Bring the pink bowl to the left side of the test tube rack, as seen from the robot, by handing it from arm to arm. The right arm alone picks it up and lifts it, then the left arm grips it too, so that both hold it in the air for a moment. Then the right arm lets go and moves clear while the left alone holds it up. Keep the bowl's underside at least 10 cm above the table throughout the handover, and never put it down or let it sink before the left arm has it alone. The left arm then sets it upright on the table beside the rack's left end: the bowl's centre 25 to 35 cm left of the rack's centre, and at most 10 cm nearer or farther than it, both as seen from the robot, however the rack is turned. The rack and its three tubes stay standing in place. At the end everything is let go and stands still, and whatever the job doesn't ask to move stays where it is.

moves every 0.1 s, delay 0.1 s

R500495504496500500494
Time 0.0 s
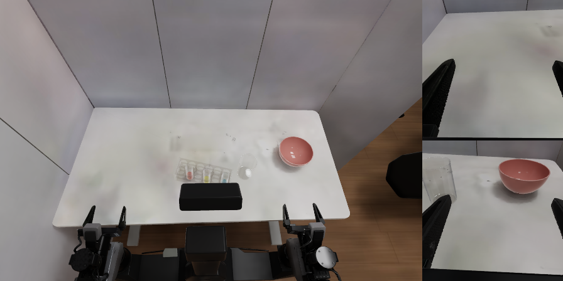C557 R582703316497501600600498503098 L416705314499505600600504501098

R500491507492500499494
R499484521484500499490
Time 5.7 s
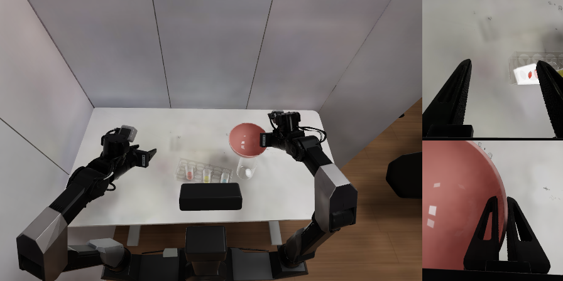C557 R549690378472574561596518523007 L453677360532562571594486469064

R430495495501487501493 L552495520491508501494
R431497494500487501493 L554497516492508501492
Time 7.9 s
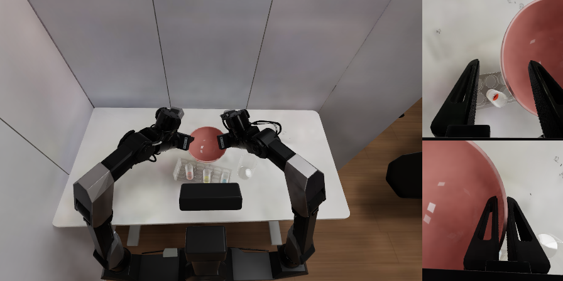C557 R514689376460574555589517542007 L483680372541569560590483459050

L508522510500500501495
L506514508499500501480
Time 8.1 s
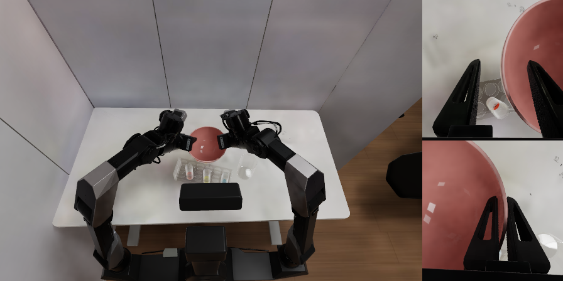C557 R514689376460574555589517542007 L485685374541567562589483458046

L504511506499501501482
L502506503500501501464
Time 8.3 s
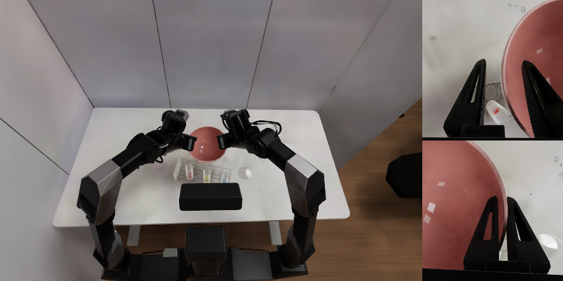C557 R514689376460574555589517542007 L486687375541568561589484458033

L501503501500500500471
L500502500500500500487
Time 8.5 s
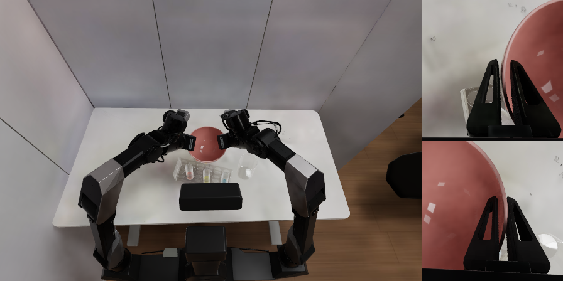C557 R514689376460573555589517542007 L486687376541568561589484458006

L500502500500500500495
L500503499
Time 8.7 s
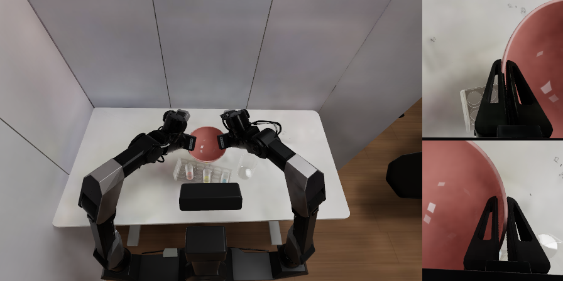C557 R514689376460573555589517542007 L486687376541568561589484458006

L500503499
L500502499
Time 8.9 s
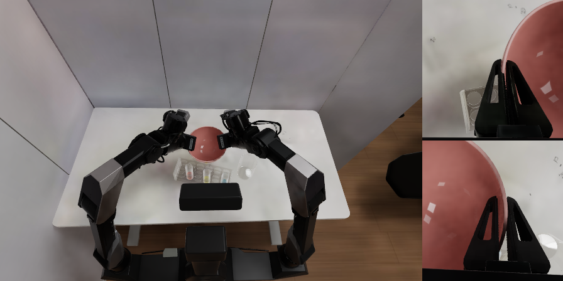C557 R514689376460574555589517542007 L487687376541567561589484458006

hold
hold
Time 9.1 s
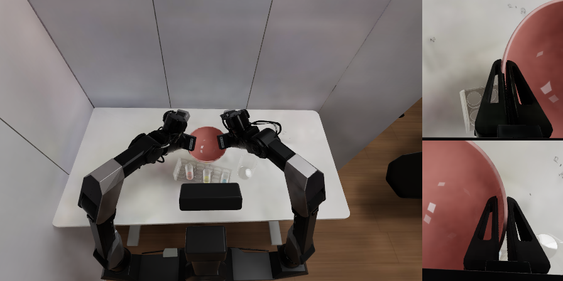C557 R514689376460574555589517542007 L487687376541567561589484458006

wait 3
R500500500500500500524
R500500500500500500524
R501500501500501499517
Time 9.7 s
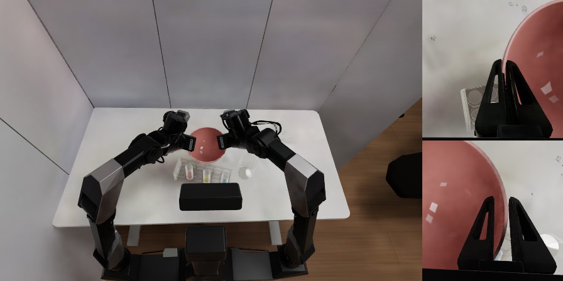C557 R514688375459573554589518542021 L486688376540568561590484458006

L501497502
L501497501
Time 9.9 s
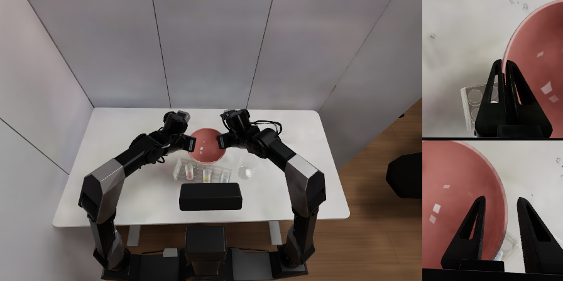C557 R514688376459573555589518543030 L486689376540569560590484458006

R501503500
R501503500
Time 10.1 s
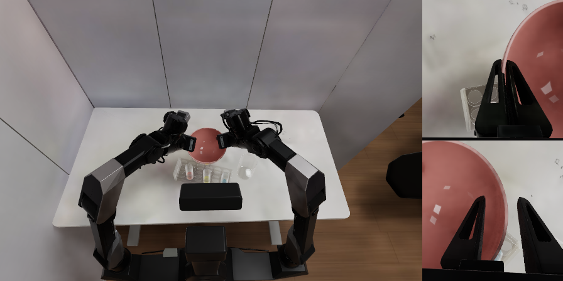C557 R514688376459573555589518542030 L486688376540568561590484458006

R505495494499500500523
R509487488500500500523
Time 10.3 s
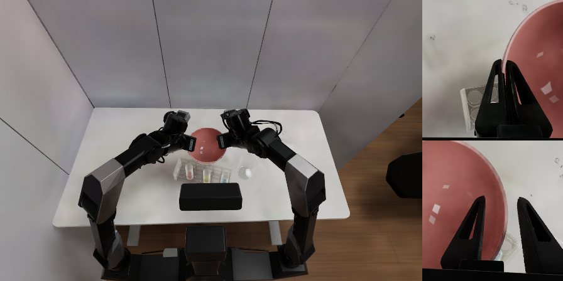C557 R514688375460574554589518542036 L486688376540568561590484458006

R522473476501500501512
R532463465
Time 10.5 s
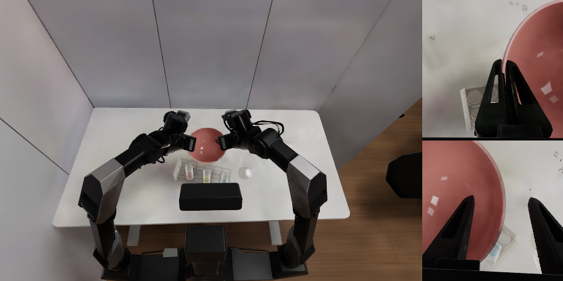C557 R516687373460575553589517542052 L486688376540568561590484458006

R541461459503500502500
R546467457502500502500
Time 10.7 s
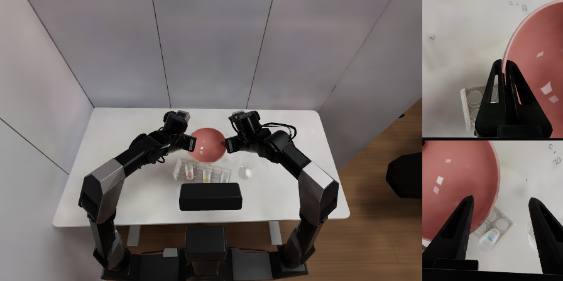C557 R522681366460575553589517542053 L486688376540568561590484458006

R549474456
R551478457503501502500
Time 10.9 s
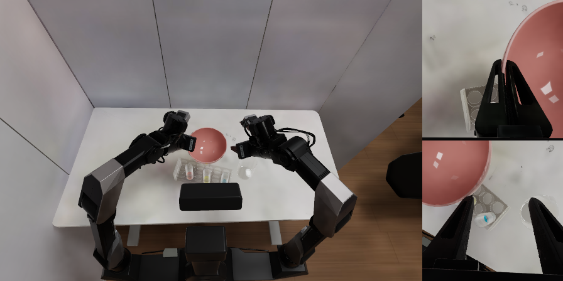C557 R530676358460575553589518543053 L486688376540568561590484458006

R542484466503501502500
R532488474503502502500
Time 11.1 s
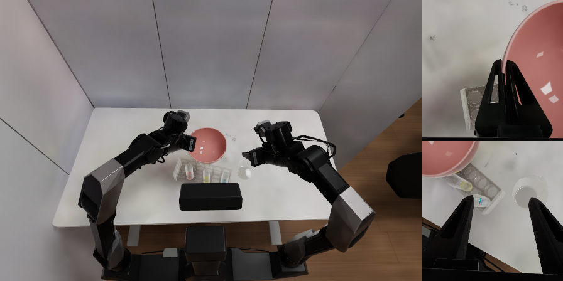C557 R541673349459574554588518543053 L486688376540568561590484458006

R518493486
R508497494
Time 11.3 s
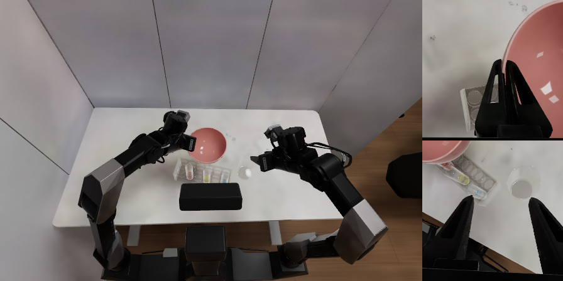C557 R545671346459573555589518542053 L486688376540568561590484458006

R502499498
hold
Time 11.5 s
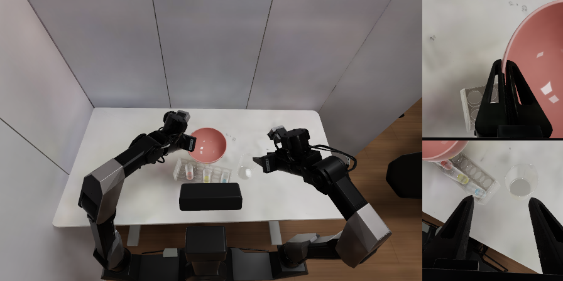C557 R545671346459573555589518542053 L486688376540568561590484458006

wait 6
L490500498499499501496
L480500495499497500496
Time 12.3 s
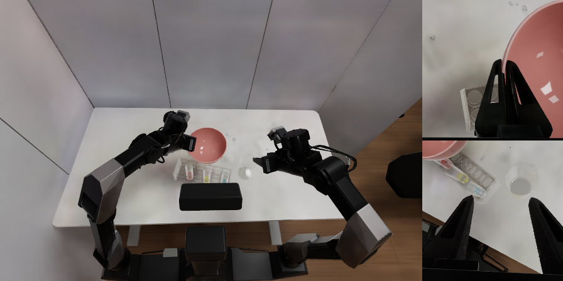C557 R545671346459573555589518542053 L486688376540568561590484458006

L460500490499493500496
L446501485499491500496
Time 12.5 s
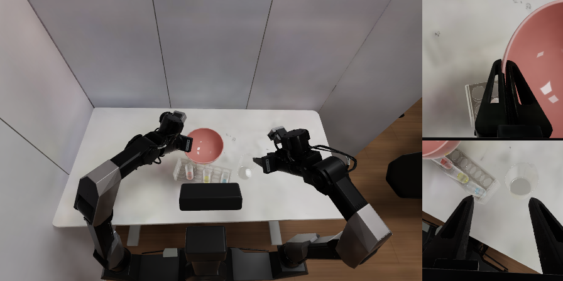C557 R545671346459573555589518542053 L479688374538569562591484462006

L439502483498489500496
L439503483498489500496
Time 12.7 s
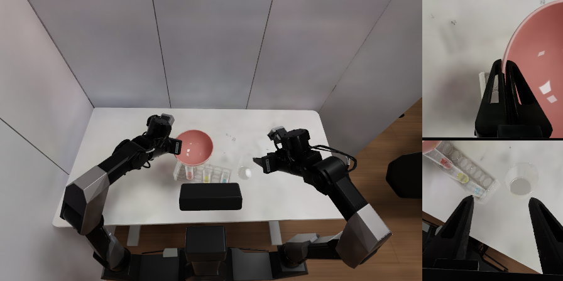C557 R545671346459573555589518542053 L470688371535569563593484467006

L440506484498489500496
L439508484499489500496
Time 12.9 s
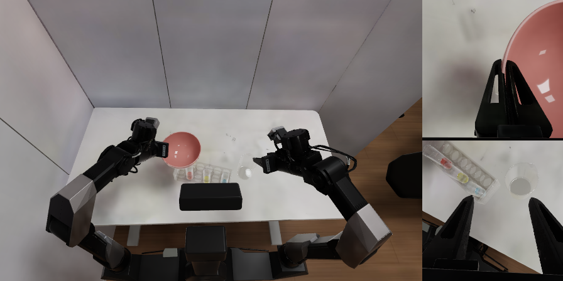C557 R545671346459573555589518542053 L459689368531570564595483474006

L439510483499489501496
L439512483498489501496
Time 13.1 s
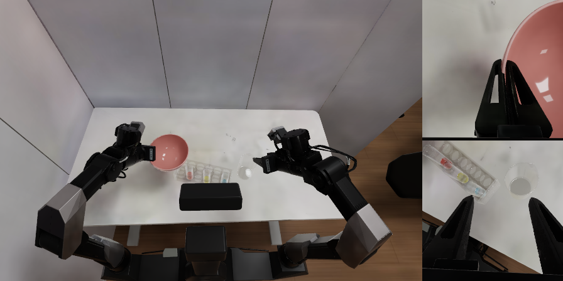C557 R545671346459573555589518542053 L444691364525571566597483482006

L441516484498489500496
L440519484498488500496
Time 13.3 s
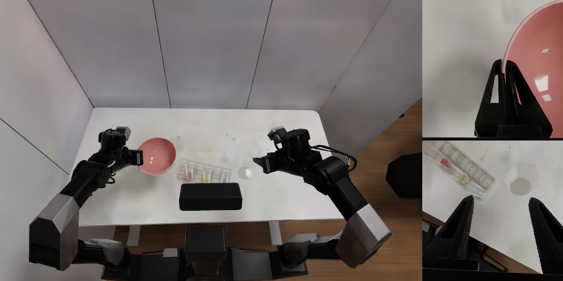C557 R545671346459573555589518542053 L436693362522571567598483486006

L442525484497488500496
L444530485497487500496
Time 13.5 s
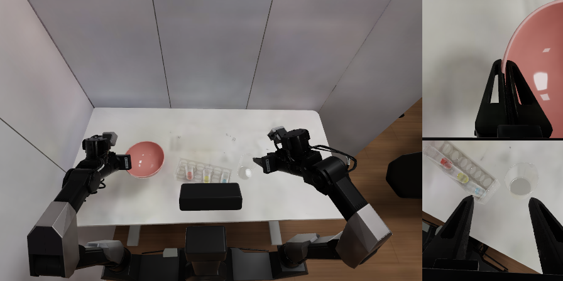C557 R545671346459573555589518542053 L422698358516572568598483495006

L451539486498490500496
L457546486498494500496
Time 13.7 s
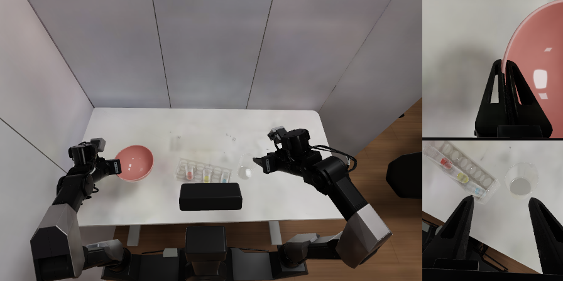C557 R545671346459573555589518542053 L414702356513572568599483500006

L469549488497496499496
L479550492497496499496
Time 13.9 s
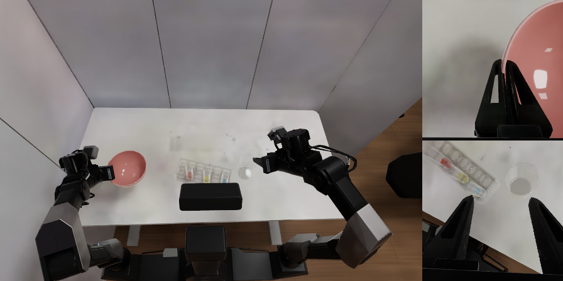C557 R545671346459573555589518542053 L406710354510572569599484502006

L491538495497498499496
L497527495497499499496
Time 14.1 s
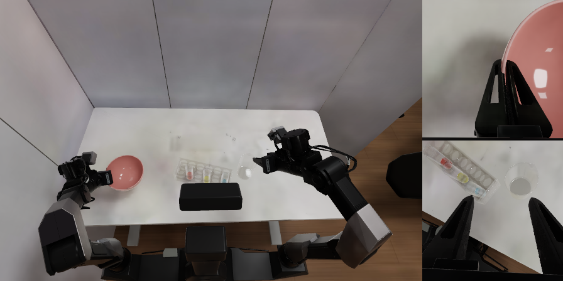C557 R545671346459573555589518542053 L403721352509573568598483505006

L499513498
L500505499
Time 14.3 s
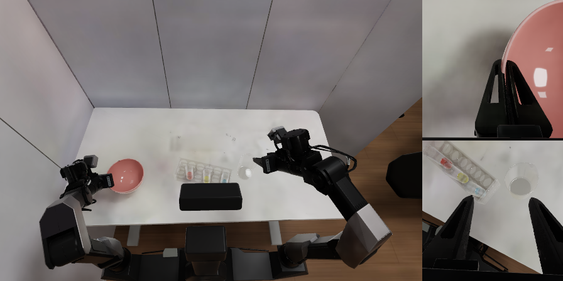C557 R545671346459573555589518542053 L403723352509573568599483505006

L500503499
L500502500
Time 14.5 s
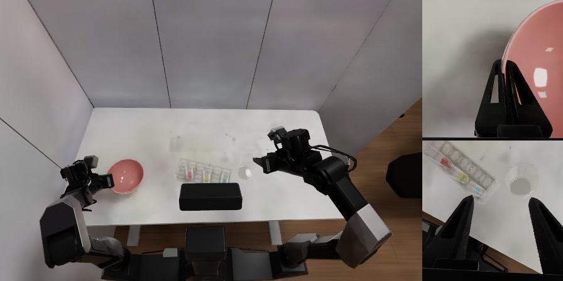C557 R545671346459573555589518542053 L403723352509573568598483505006

hold
L500502499
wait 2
L500504500
L500507500
L501509499
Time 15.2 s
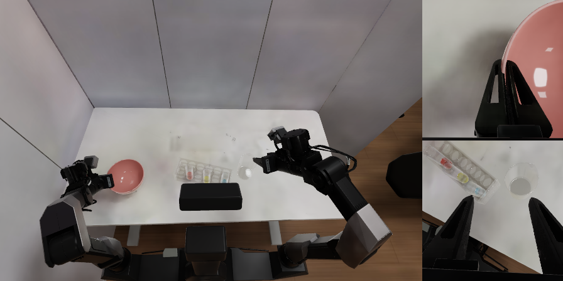C557 R545671346459573555589518542053 L402724352509573568598483505006

L501509499
L500508500
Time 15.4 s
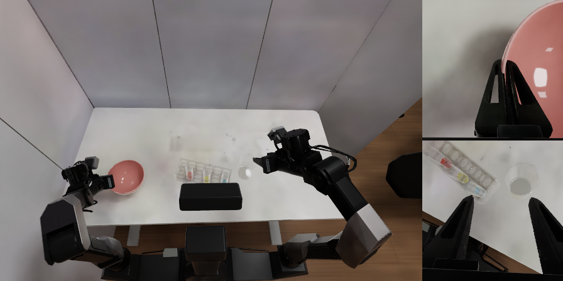C557 R545671346459573555589518542053 L402726352509573568598483505006

L500506500
L500506500
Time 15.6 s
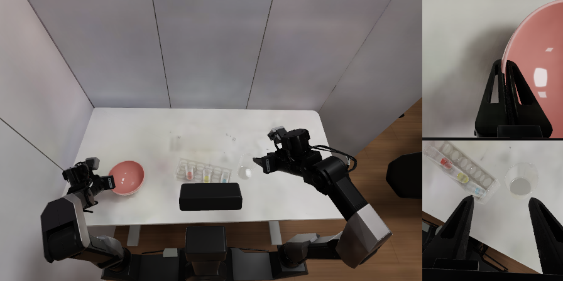C557 R545671346459573555589518542053 L402727352509573567598483505006

L500507500
L500506499
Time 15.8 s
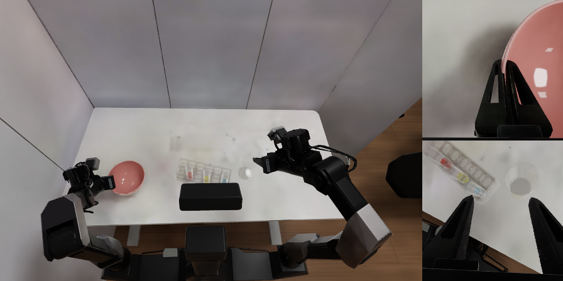C557 R545671346459573555589518542053 L402727353509572568598483504006

L500500500500500500496
hold
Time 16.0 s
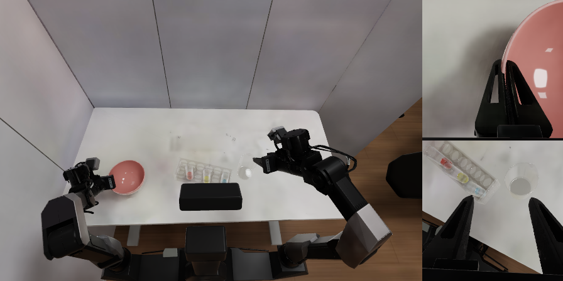C557 R545671346459573555589518542053 L402728353510572569598483504006

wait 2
L500501499499500500527
L500501499500500500527
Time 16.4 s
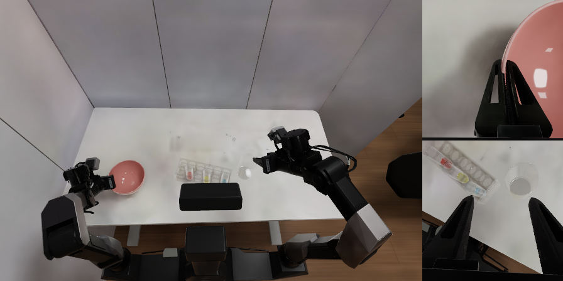C557 R545671346459573555589518542053 L403728353510572568598483504013

L500500500501500500518
hold
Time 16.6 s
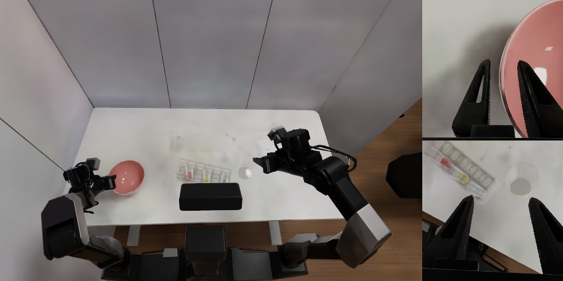C557 R545671346459573555589518542053 L402728353510572569598483504031

hold
hold
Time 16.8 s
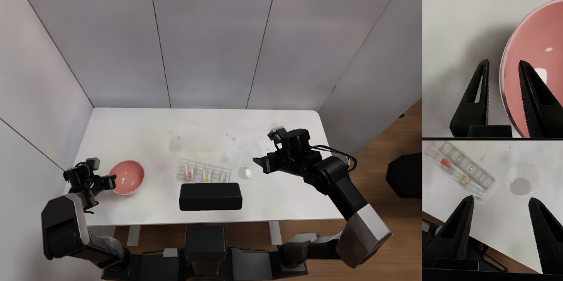C557 R545671346459573555589518542053 L403728353510572569598483504031

hold
L499494494500500500523
L498487488500500500523
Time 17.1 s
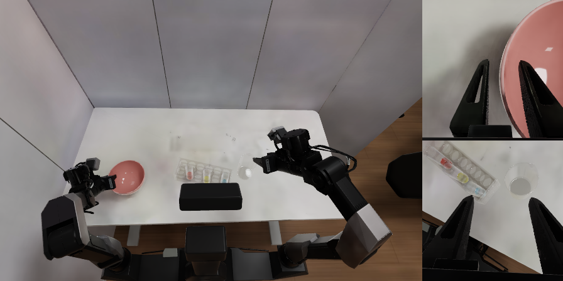C557 R545671346459573555589518542053 L403728352510573568598482504042

L495472477501499500512
L493460469
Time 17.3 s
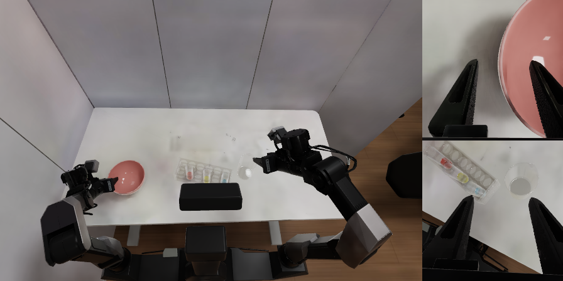C557 R545671346459573555589518542053 L403726348511574567598482504053

L491454466502499502500
L490454466502498502500
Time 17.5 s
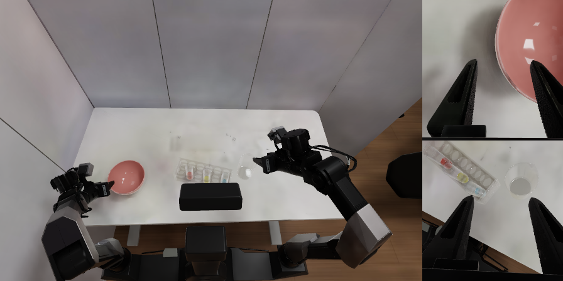C557 R545671346459573555589518542053 L402718341512574567598482502054

L490464474502497501500
L492474482502497501500
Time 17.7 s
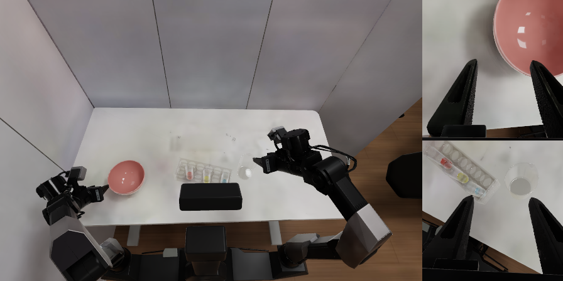C557 R545671346459573555589518542053 L401711335512573567598482502054

L495487492
L496494498
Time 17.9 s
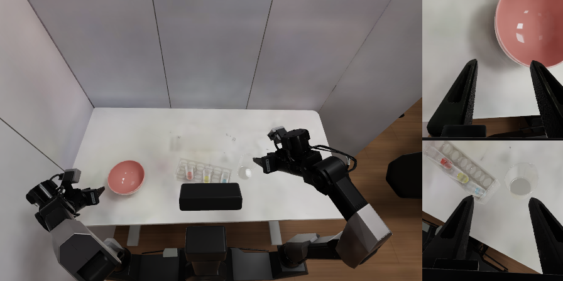C557 R545671346459573555589518542053 L400707331511573568598482503054

L499497500
L499498501
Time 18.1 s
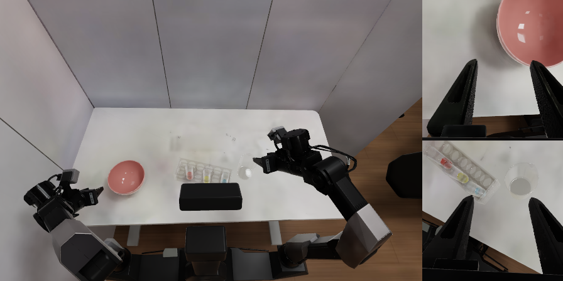C557 R545671346459573555589518542053 L399706331510573568598482504054

hold
hold
hold
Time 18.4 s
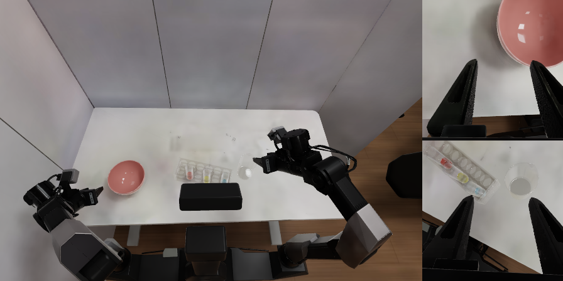C557 R545671346459573555589518542053 L399706331510572568598483504054

hold
hold
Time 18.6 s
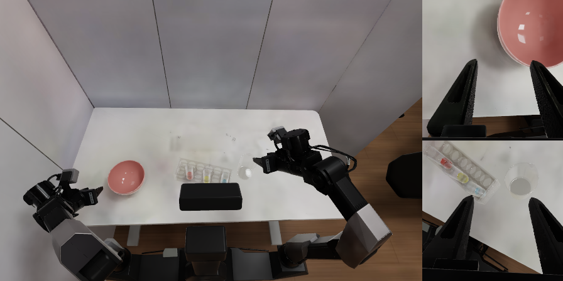C557 R545671346459573555589518542053 L399706331510572568598483504054

hold
hold
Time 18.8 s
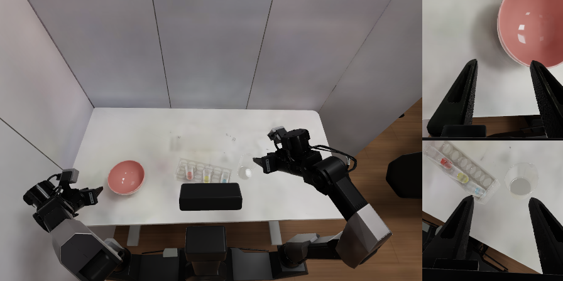C557 R545671346459573555589518542053 L399706331510572568598483504054

hold
hold
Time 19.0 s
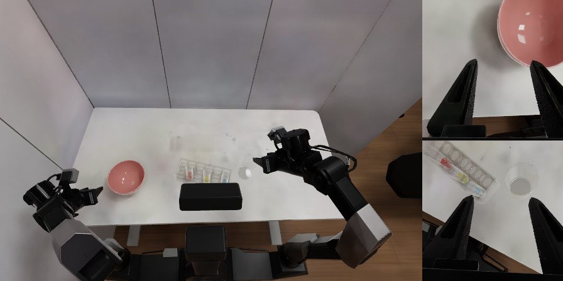C557 R545671346459573555589518542053 L399706331510572568598483504054

hold
hold
